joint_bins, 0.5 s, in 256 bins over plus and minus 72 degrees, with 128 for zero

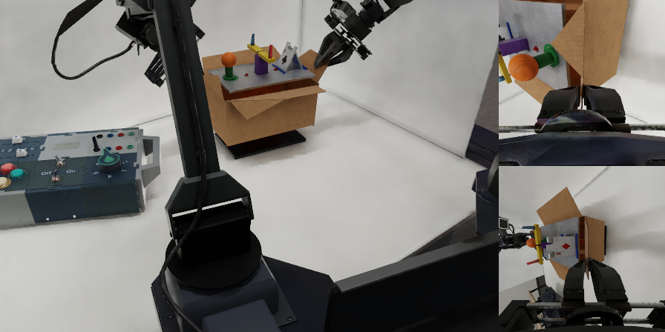R joints 1 20 5 48 57 -20, 480 -147 196, 22 65 -73, 2 -75 -66, 2. L joints -1 27 -5 -48 57 13, 524 150 195, 27 -64 -72, -3 74 -67, 2. Camera -395 415 586, 76 -33 -56, -39 -92 0

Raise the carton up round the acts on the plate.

128 128 128 128 128 128 0 128 128 128 128 128 128 0
